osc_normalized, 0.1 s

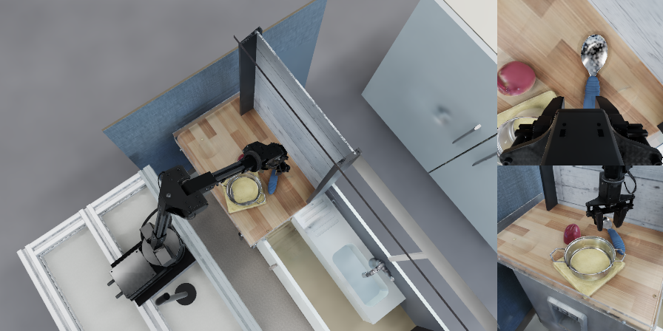R 351 -18 49, -1 0 -100, 63 -78 -1, 33. Camera 125 -196 1110, 17 21 -96, 77 -64 0

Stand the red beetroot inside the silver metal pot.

[-0.024, 0.060, 0.040, 0.001, -0.013, 0.066, -0.39]
